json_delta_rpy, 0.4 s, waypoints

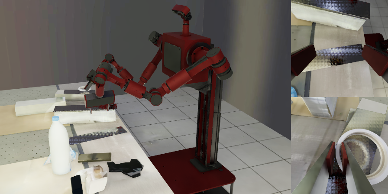R 585 -480 88, 65 5 -76, 8 -100 0, 11. L 647 127 158, -10 -57 -81, -99 8 6, 91. Base. Head 0 45. Camera 1073 1845 875, -36 -87 -34, -92 38 0

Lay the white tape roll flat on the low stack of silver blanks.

{"right": {"position": {"x": 0.0, "y": -0.1, "z": 0.0}, "rotation": {"roll": -0.1, "pitch": 0.0, "yaw": 0.0}, "grip": 0.00}, "left": {"position": {"x": 67.1, "y": 90.4, "z": -55.6}, "rotation": {"roll": 6.1, "pitch": 0.6, "yaw": 35.9}, "grip": 1.00}}
